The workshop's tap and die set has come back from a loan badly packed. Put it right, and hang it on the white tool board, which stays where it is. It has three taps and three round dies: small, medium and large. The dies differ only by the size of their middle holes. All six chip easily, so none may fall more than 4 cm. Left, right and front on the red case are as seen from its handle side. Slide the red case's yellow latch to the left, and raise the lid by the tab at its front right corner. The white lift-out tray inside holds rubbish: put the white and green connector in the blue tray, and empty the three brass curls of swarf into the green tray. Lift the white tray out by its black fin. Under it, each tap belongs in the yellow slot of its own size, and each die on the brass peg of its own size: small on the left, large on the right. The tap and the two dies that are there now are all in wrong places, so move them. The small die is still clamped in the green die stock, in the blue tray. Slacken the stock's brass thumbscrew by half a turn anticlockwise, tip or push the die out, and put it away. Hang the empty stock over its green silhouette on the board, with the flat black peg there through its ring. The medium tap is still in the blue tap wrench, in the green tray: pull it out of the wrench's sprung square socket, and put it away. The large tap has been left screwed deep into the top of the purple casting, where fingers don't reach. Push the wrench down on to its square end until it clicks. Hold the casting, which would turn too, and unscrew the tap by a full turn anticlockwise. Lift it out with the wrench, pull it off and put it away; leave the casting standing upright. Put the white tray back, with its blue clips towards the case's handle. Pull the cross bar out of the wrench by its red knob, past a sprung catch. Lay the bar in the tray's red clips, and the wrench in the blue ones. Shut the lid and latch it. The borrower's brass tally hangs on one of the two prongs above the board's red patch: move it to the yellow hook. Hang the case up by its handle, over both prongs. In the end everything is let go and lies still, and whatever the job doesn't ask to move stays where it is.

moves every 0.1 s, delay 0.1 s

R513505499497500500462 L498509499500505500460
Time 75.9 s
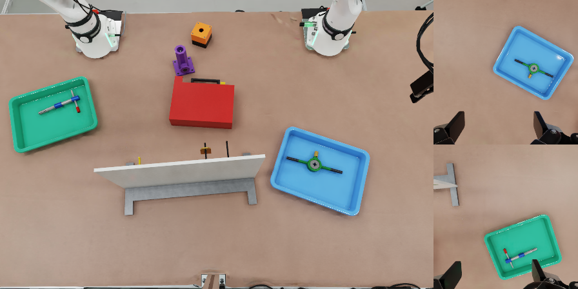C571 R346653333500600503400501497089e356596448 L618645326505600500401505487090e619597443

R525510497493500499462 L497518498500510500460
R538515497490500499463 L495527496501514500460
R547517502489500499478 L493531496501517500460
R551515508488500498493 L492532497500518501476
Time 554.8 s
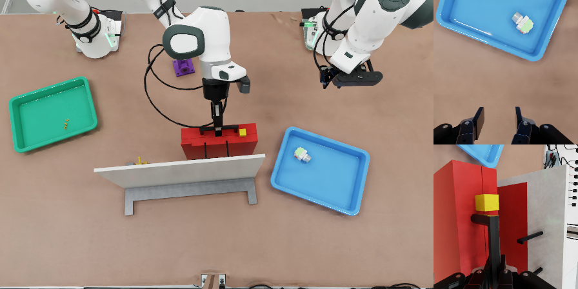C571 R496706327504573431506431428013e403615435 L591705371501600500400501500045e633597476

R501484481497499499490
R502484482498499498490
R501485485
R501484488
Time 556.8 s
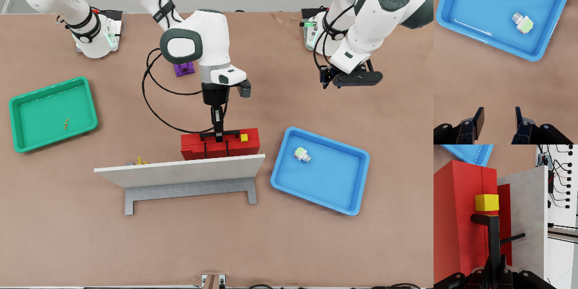C571 R496702322506572430505430429013e403616433 L591705371501600500400501500045e633597476

hold
hold
hold
hold
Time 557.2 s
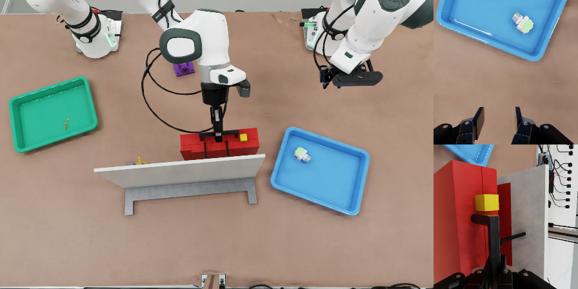C571 R496702322506571430506430429013e402615433 L591705371501600500400501500045e633597476

hold
R499500496
R497500493
R496500489
R496501487
R499501485
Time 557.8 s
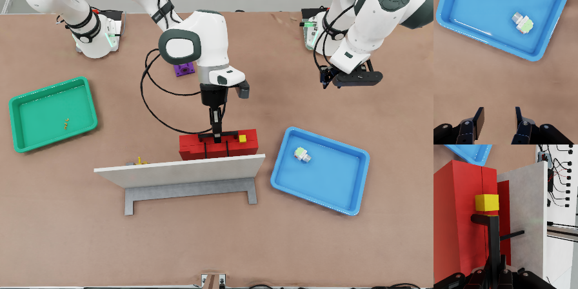C571 R494702320505571430505430429013e402615432 L591705371501600500400501500045e633597476

R502501484
R506502484
R509502483
R511503482
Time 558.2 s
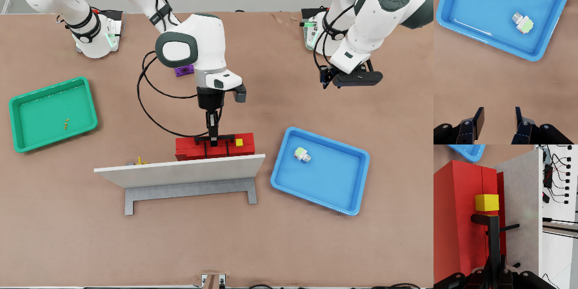C571 R492702317504571430505430429013e402615431 L591705371501600500400501500045e633597476

R513505481
R514508481
R515511481
R515515485
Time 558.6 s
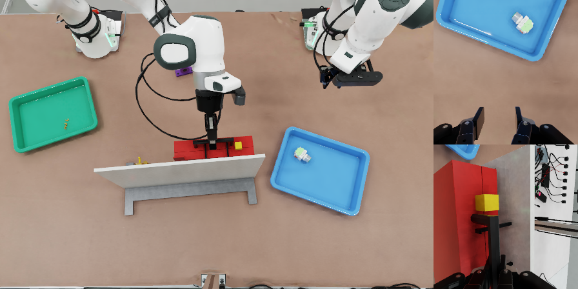C571 R491701314504570429506429430013e402616430 L591705371501600500400501500045e633597476

R515517488
R515518491
R515518491
R514517491
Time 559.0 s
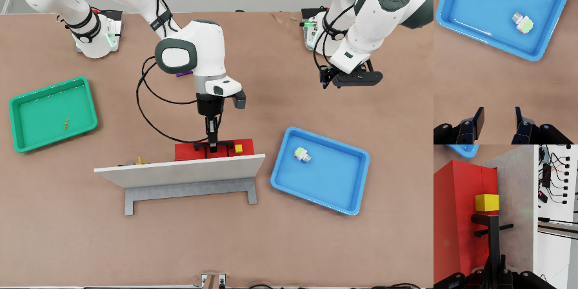C571 R492704313504571429506429430013e403618429 L591705371501600500400501500045e633597476

R513517491
R513514491
R512511491
R512509491
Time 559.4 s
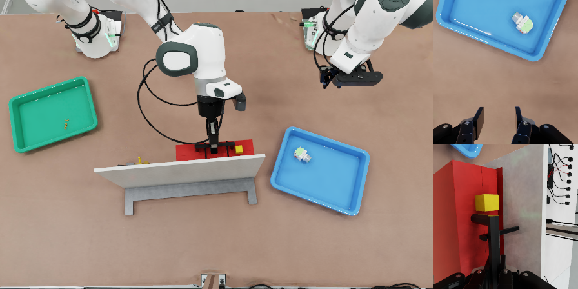C571 R492706313504571430507430429013e404619429 L591705371501600500400501500045e633597476

R512509491
R512509491
R512509491
R511509491
R508509492
R504509496
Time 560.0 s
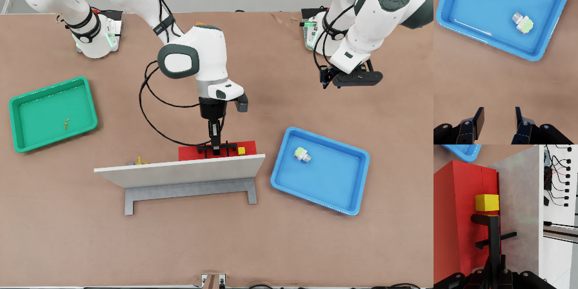C571 R495706311506570429505429430013e405620428 L591705371501600500400501500045e633597476

R501509500
R500508501
R500508501
R499508501
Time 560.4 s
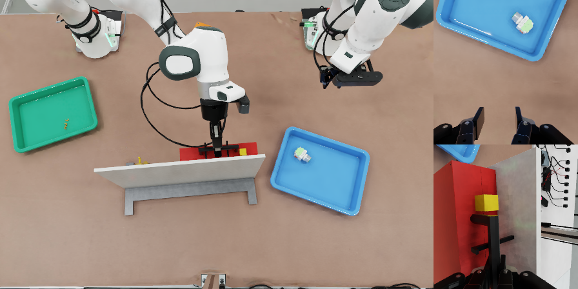C571 R495706311506570429505429430013e406621427 L591705371501600500400501500045e633597476

R499508501
R499508501501500500517
R499508501501500500517
R499508501501500500517
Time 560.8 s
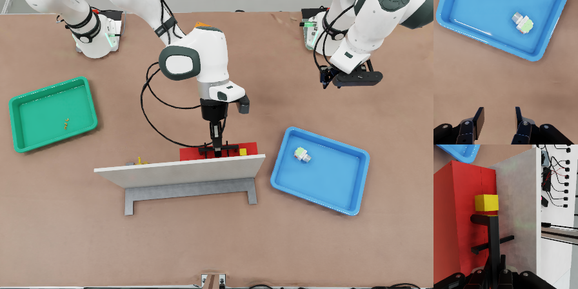C571 R496705311507570429505429430020e406621427 L591705371501600500400501500045e633597476

R498511502501500501509
R496516506
R496514505
R496511505
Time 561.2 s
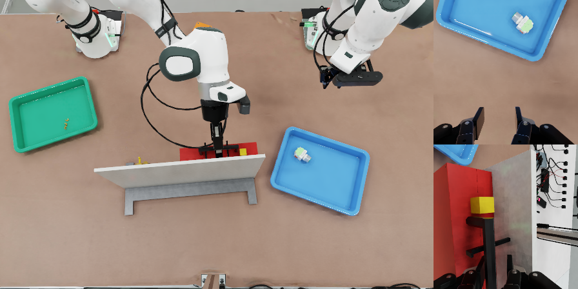C571 R496706310507570429505429430029e406621427 L591705371501600500400501500045e633597476

R497506505
R497502505
R498501504
R498501504
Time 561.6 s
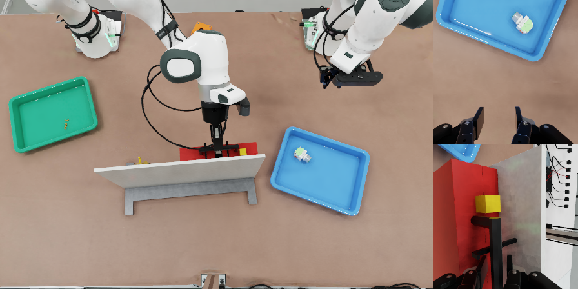C571 R496708310506570429506429430029e406622427 L591705371501600500400501500045e633597476

R498501504
R498501504
R497496509
R497491514
R496487518
R496482520
R494478520
R492476520
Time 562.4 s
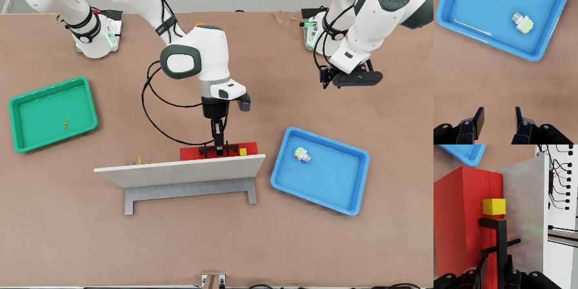C571 R497706314508571430506429429029e405619429 L591705371501600500400501500045e633597476

R490469527
R489463533
R489459537
R488457538
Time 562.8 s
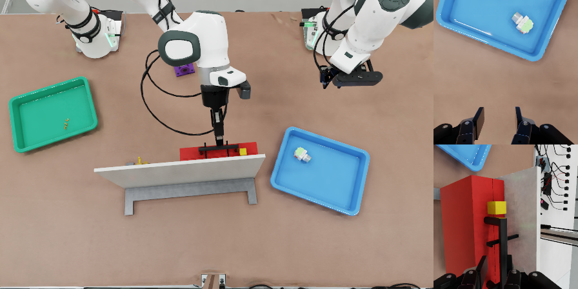C571 R496698322508571430507430429029e401614433 L591705371501600500400501500045e633597476

R489468528
R489480517
R490490507
R492495501
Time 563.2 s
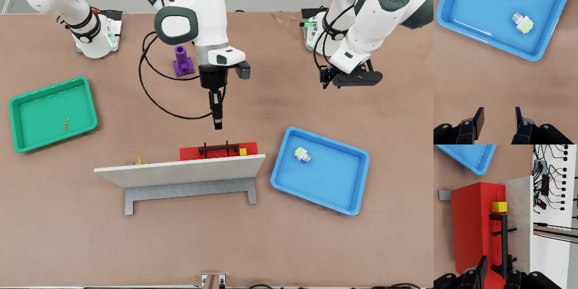C571 R495691329508572431507430429029e397610438 L591705371501600500400501500045e633597476

R494495499
R495494498
R496493498
R497493498
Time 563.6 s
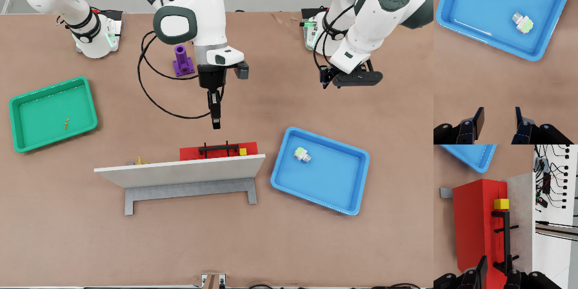C571 R494692329506572431506430428029e396609438 L591705371500600500400501500045e633597476

R498494499
R499496499
hold
hold
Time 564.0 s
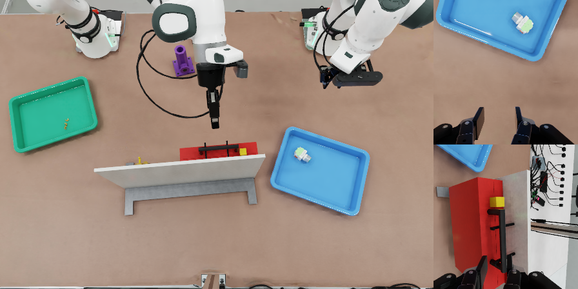C571 R493690328506571430505429429029e396609438 L591705371500600500400501500045e633597476

hold
R501502501
hold
hold
hold
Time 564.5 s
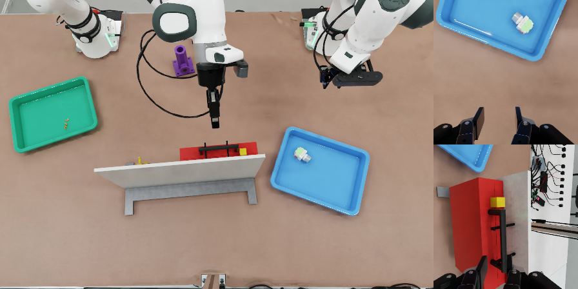C571 R494690329506571430506429429029e396609438 L591705371500600500400501500045e633597476

hold
hold
hold
hold
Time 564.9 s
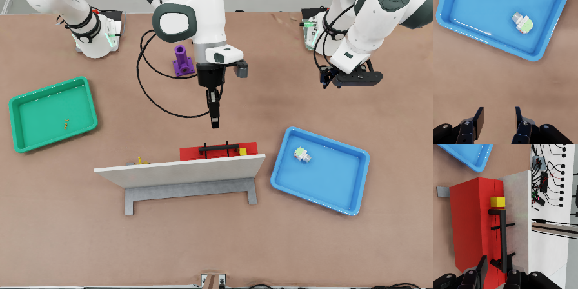C571 R493690329506571430506429429029e396609438 L591705371500600500400501500045e633597476

hold
hold
hold
hold
